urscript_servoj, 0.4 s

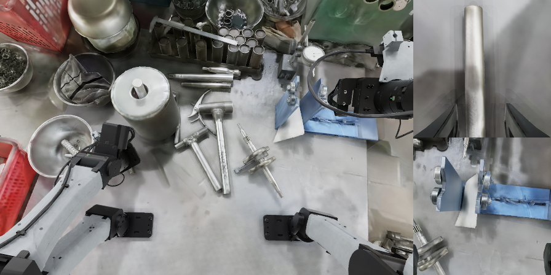R joints -12 77 97 -84 -7 -11, 274 -303 306, 46 2 -89, 1 -100 -2, 98. L joints -8 65 25 -35 -11 -38, 199 268 19, 28 16 -95, 51 -86 0, 38. Camera 53 -2 730, 30 2 -95, 2 -100 -1
servoj([-0.2156, 1.3352, 1.6952, -1.4630, -0.1223, -0.1884]) # right
rq_move(0) # right
servoj([-0.1463, 1.1372, 0.4356, -0.6075, -0.1980, -0.6597]) # left
rq_move(156) # left

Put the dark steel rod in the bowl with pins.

servoj([-0.1495, 1.1449, 0.4269, -0.5919, -0.2129, -0.6499]) # left
